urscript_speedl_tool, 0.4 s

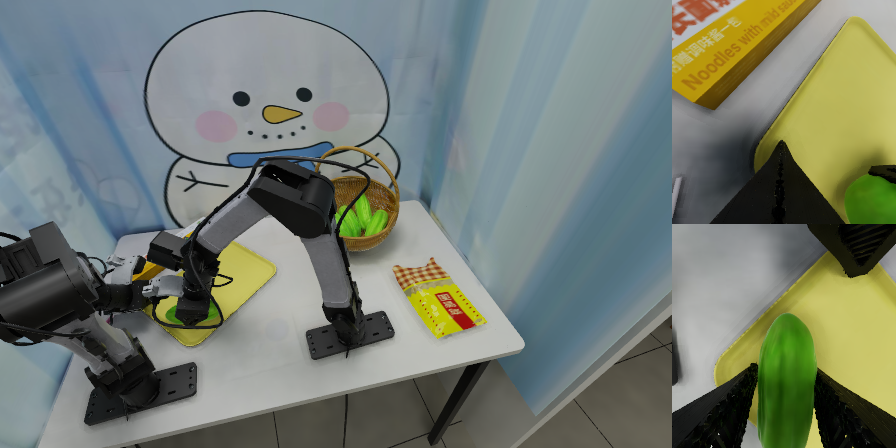R -344 674 452, -36 93 -5, -18 -2 98, 55. L -464 684 503, 23 79 56, 96 -27 0, 0. Camera 700, 0 65 76, 100 0 0

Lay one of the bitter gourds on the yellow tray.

speedl(in_tool([0.009, 0.000, -0.035, 0.00, 0.02, 0.00]), a=5) # right
rq_move(74) # right
speedl(in_tool([0.000, 0.000, 0.000, 0.00, 0.00, 0.00]), a=5) # left
rq_move(255) # left
